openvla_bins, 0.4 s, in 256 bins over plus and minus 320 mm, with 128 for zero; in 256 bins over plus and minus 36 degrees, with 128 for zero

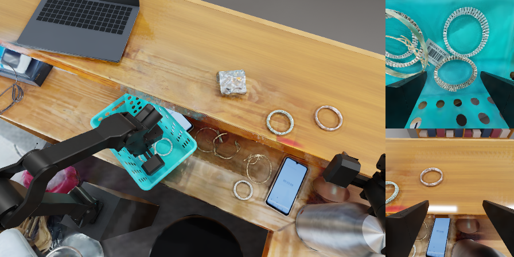R 376 76 498, 28 -45 85, 93 34 -13, 86. L -159 82 774, 7 34 94, 63 72 -30, 86. Camera 779, 0 -35 -94

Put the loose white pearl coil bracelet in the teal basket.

128 128 128 128 128 128 255 131 124 123 135 134 125 255
